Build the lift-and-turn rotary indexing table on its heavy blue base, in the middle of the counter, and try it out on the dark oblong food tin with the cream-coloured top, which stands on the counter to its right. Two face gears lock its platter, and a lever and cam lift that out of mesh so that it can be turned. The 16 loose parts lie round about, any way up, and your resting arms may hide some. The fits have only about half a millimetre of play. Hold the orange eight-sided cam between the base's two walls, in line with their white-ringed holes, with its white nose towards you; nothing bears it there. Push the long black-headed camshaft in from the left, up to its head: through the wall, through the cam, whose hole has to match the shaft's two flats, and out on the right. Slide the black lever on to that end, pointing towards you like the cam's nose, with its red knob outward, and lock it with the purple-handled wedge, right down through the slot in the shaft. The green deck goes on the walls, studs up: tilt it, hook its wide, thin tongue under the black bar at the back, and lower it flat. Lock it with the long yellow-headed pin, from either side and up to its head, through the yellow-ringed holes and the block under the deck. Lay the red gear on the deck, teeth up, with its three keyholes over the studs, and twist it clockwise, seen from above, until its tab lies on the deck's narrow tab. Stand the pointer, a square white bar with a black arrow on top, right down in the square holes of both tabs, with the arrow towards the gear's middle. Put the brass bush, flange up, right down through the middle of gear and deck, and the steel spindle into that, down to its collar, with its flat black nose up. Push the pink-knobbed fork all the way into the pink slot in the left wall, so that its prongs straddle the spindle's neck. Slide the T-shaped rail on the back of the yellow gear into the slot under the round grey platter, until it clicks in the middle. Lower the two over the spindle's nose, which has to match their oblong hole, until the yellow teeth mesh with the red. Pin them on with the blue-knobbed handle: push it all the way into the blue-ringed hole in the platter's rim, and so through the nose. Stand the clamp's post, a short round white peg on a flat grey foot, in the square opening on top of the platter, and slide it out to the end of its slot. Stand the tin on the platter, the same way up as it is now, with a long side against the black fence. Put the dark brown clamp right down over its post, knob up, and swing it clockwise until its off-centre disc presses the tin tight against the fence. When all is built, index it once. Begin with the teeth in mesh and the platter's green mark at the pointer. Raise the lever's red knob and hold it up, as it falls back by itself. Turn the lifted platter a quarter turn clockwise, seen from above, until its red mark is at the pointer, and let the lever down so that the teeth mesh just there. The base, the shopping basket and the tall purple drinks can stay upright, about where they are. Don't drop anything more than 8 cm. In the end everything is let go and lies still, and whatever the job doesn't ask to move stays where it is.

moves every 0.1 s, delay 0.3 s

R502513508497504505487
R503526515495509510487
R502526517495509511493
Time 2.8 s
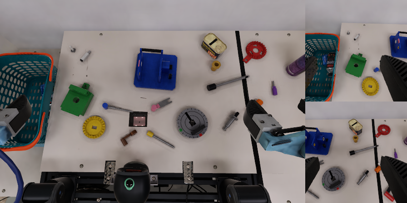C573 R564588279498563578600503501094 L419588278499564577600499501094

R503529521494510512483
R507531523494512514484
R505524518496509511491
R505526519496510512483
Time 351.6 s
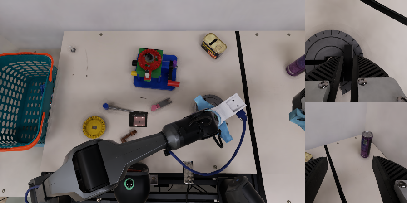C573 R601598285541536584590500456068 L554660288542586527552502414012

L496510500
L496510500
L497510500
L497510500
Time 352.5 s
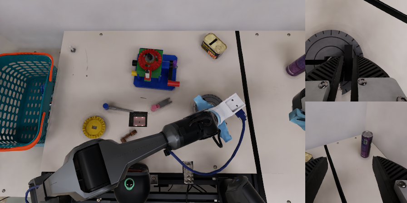C573 R601598285541536584590500456068 L554661288541587528552502415012

L500502499
L500502499
L500502499
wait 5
L500501499499501500514
L500501499499501500508
L500501499499501500506
hold
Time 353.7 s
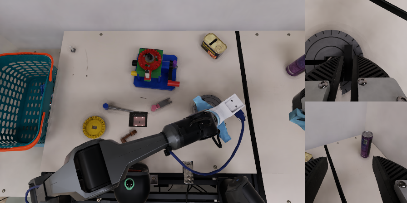C573 R601598285541536584590500456068 L554662288541587528552503415013

hold
hold
L499501501
L498501502
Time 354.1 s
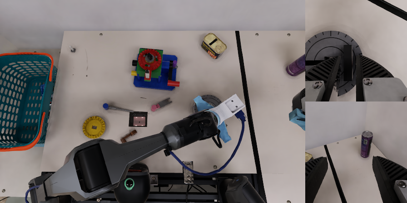C573 R601598285541536584590500456068 L554662288541587528551503414020

L498501502
L498501502
L499501501
L490487496501499500500
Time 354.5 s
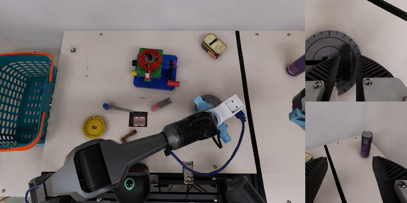C573 R601598285541536584590500456068 L554662287541587527551502414020

L481474491
L470470495501496500517
L464469500502494499517
L467478503502494500510
L463488505502493501512
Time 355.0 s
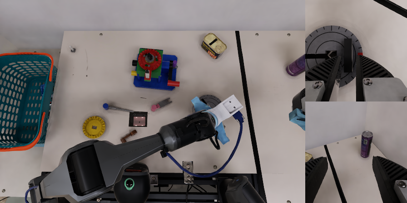C573 R601598285541536584590500456068 L550659286541587527552502415023

L459493507502492501511
L454494508502491501506
L466494507502493501500
L467494507502493500500
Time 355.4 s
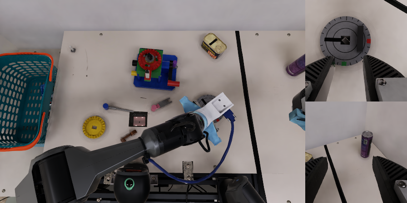C573 R601598285541536584590500456068 L540652286539587530557503418044

L463495507502493499500
L456496507502492499500
L465496507502493500500
L465499507502492500500
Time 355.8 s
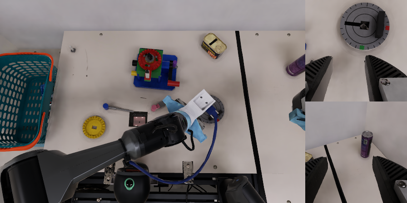C573 R601598285541536584590500456068 L527651287535587534564504423047

L462503506502492500500
L459505506502492501500
L466504506502493501500
L471505505501494501500
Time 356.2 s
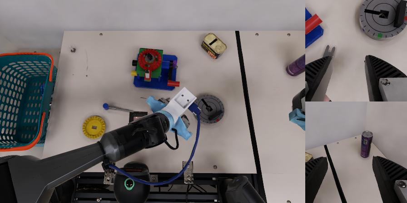C573 R601598285541536584590500456068 L515651289532587537570505429047

L476506504501495500500
L478507503501496501500
L481506503501496501500
L484504503501497501500
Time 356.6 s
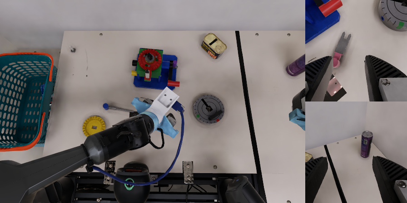C573 R601598285541536584590500456068 L505654290528587540575506435047

L487503502
L488502502501498500500
L489502502
L489502502501498501500
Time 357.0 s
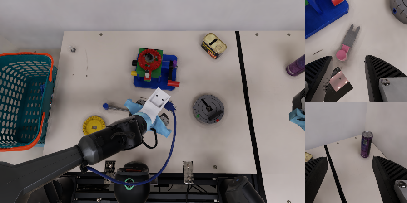C573 R601598285541536584590500456068 L500656290525588541578507438047

L489502502
L491501501
L494500501
L496499501
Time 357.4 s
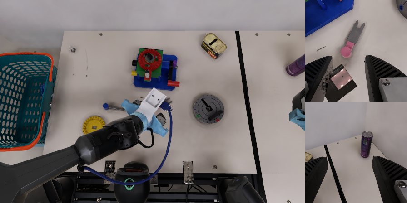C573 R601598285541536584590500456068 L496657291524588541579507439047

L497498501
L497498501
L496498501
L497499500
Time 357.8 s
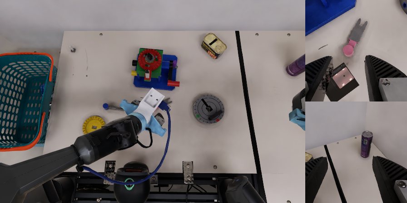C573 R601598285541536584590500456068 L495658291524588541579507440047

L498500500
hold
hold
hold
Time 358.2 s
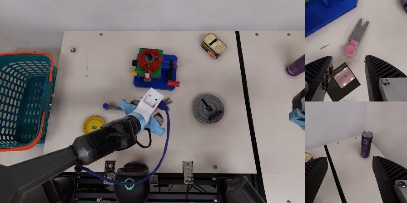C573 R601598285541536584590500456068 L495658291523588542579508440047

L504508505499499500500
L507515510
L509520513
L509517512
L509514510
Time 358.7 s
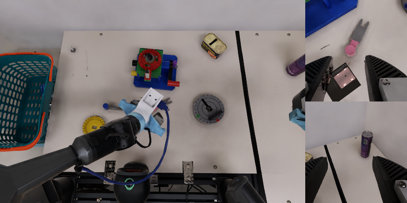C573 R601598285541536584590500456068 L495658291523588542580507440047

L508512508
L507511508
L506510507
L505509507
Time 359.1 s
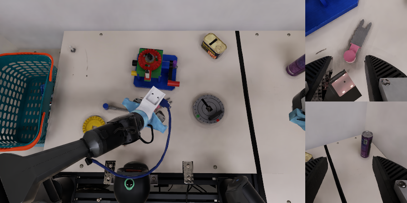C573 R601598285541536584590500456068 L496664294523588542580507440047

L505508506
L503505504
L501502502
hold
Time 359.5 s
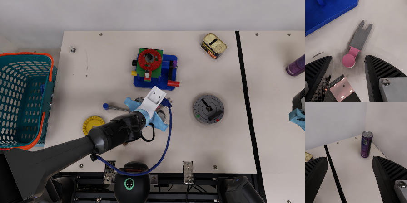C573 R601598285541536584590500456068 L497666296523588542580507440047

hold
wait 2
L501501501500500500460
L501501501500500500460
L501501500500500500467
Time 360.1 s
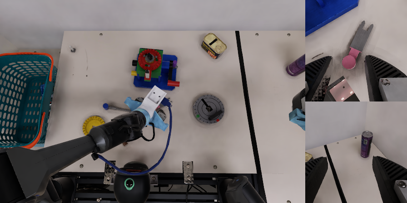C573 R601598285541536584590500456068 L497667296523588542580507440047

L500501500500500500481
L500501500500500500481
L500501500500500500481
hold
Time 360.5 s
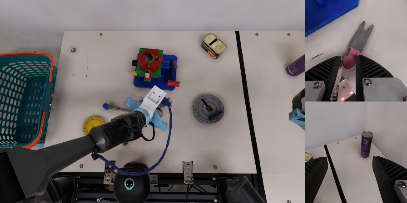C573 R601598285541536584590500456068 L497667296523588542580507440020

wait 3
L497484498
L495467496
L487449492500502500490
L481437488500503498490
L472439486501506498490
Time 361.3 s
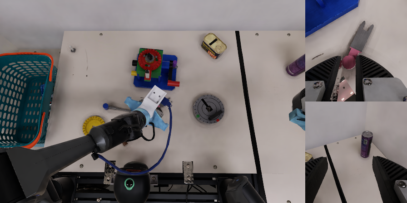C573 R601598285541536584590500456068 L497666296523588542580508440020

L465444486501508498490
L461460489500510498490
L459475490499511499490
L463489494499511499490
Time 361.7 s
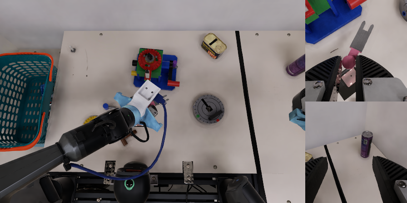C573 R601598285541536584590500456069 L491648294526587542577507437020

L467495497500511498490
L472497502500511497490
L476497506501511497490
L479496511501511497490
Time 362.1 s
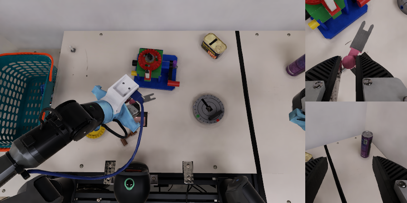C573 R601598285541536584590500456069 L479640294531587539571506429020

L480496513501512497490
L481496520500513496490
L483496527500514496490
L491495521500511496490
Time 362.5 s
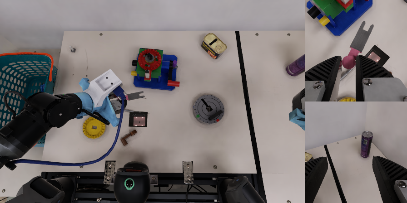C573 R601598285541536584590500456069 L469640298537586536563505422020

L494495523501510495490
L495495527500510495490
L494495532500511495490
L496499535500511495490
